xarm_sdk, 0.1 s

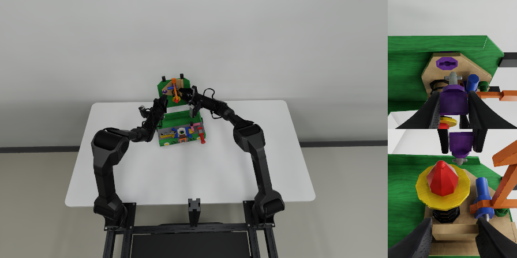R 548 38 190, 47 88 -2, 5 0 100, 40. L 506 121 197, 93 -35 -2, 3 2 100, 23. Camera -126 -9 991, 50 -1 -87, -2 -100 1
right.set_servo_cartesian([548.4, 38.1, 189.7, 91.4, -2.4, 151.8])
right.set_gripper_position(339)
left.set_servo_cartesian([505.9, 121.1, 196.8, 91.0, 1.5, 69.3])
left.set_gripper_position(198)

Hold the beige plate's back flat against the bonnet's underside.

right.set_servo_cartesian([547.9, 39.9, 190.9, 91.4, -2.1, 151.7])
right.set_gripper_position(0)
left.set_servo_cartesian([514.1, 118.9, 190.9, 91.8, 1.6, 69.0])
left.set_gripper_position(0)
